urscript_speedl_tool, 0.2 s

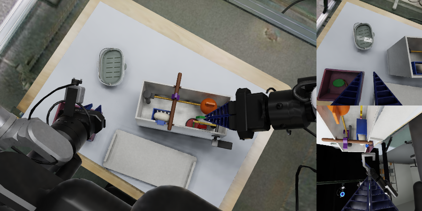R 126 846 137, -80 60 0, -1 -1 -100, 4. L -180 949 188, 22 76 61, 97 -13 -18, 25. Camera 1125, 0 98 20, 100 0 0

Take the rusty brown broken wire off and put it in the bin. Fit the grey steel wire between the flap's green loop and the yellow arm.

speedl(in_tool([0.000, 0.000, 0.000, 0.00, 0.00, 0.00]), a=5) # right
rq_move(255) # right
speedl(in_tool([0.069, 0.103, -0.017, -0.54, 0.12, 0.47]), a=5) # left
rq_move(196) # left
